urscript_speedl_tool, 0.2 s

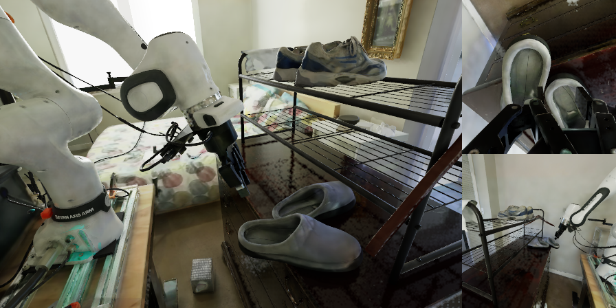R 9 290 445, 36 93 -5, 10 2 100, 43. Camera 427, -3 42 91, 100 7 0

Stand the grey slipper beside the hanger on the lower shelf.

speedl(in_tool([0.018, -0.008, 0.029, 0.00, -0.01, 0.03]), a=5)
rq_move(130)
